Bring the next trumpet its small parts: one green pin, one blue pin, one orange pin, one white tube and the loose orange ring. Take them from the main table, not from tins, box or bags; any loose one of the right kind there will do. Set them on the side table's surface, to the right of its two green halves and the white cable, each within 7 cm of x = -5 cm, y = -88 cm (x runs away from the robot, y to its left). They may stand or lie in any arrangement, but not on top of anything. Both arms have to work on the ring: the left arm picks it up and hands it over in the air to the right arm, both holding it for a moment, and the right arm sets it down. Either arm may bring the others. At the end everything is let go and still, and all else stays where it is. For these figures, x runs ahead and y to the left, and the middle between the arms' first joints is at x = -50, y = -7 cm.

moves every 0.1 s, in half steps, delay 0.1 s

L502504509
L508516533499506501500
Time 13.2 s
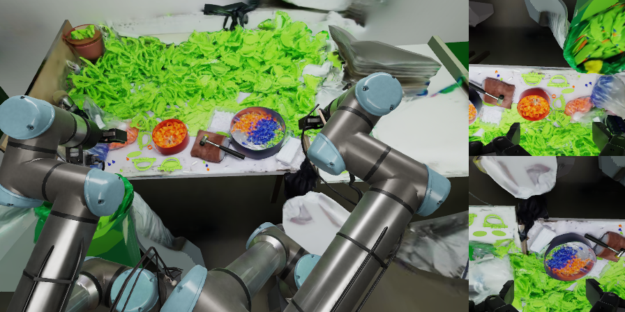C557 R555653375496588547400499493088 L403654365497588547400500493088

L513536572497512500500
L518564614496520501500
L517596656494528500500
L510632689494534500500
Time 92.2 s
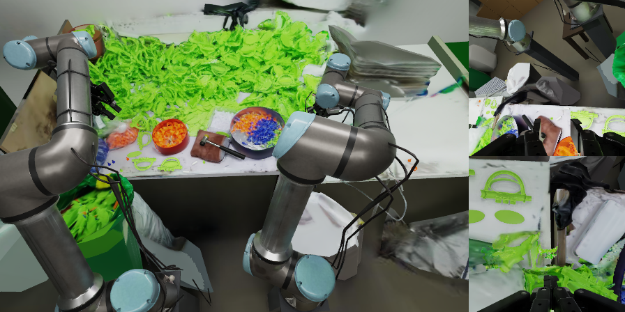C557 R587728441500600500400500491003 L388677412567567468427566483040

R808544452
R735536458
R787544426
R716536437
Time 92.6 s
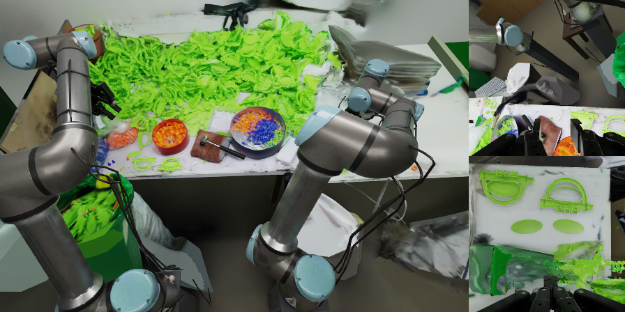C557 R620732437500600500400500492003 L388677412567567468427566483040

R757544407500502500498
R692534427
R717540401
R719540389
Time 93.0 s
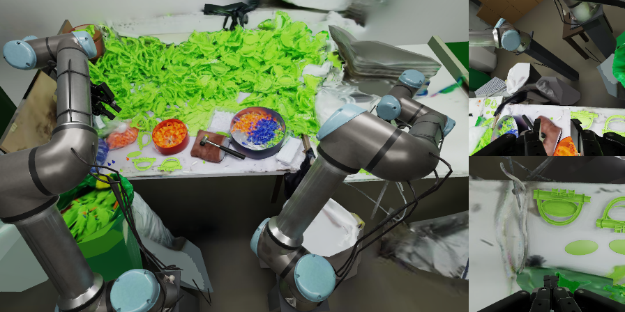C557 R648737427500600500400500492003 L388677412567567468427566483040

R710540384
R672534399501502501498
R618524428
R569516458
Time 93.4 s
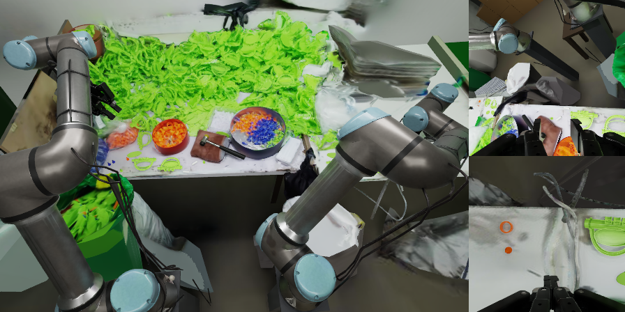C557 R672741415500600500400500493003 L388677412567567468427566483040

R537510478
R518506490
R507504496
R503504500
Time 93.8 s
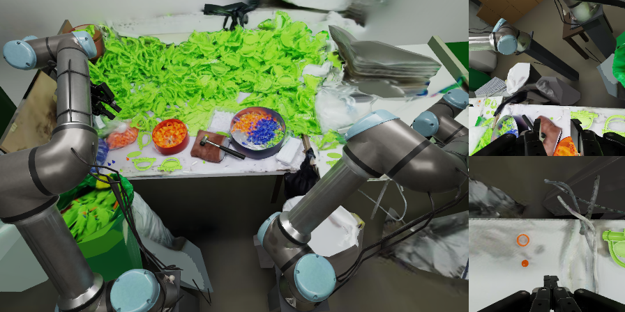C557 R678742411500600500400500493003 L388677412567567468427566483040

hold
hold
hold
hold
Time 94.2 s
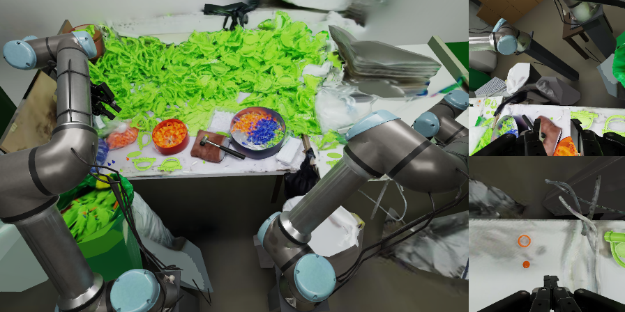C557 R679743411500600500400500493003 L388677412567567468427566483040

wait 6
R504508499
R507518499
R509526498
R509536498
R509540498
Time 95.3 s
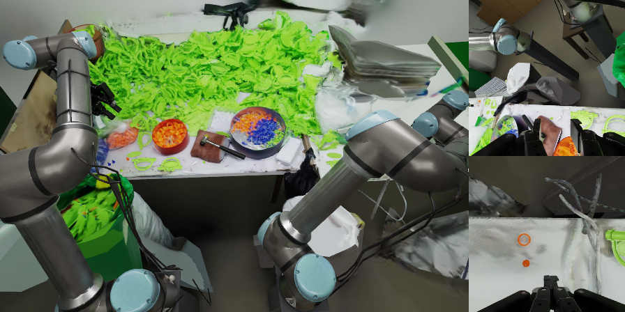C557 R679744411500600501400500493003 L388677412567567468427566483040

R506542498
R504544499
R504544499
R503546497
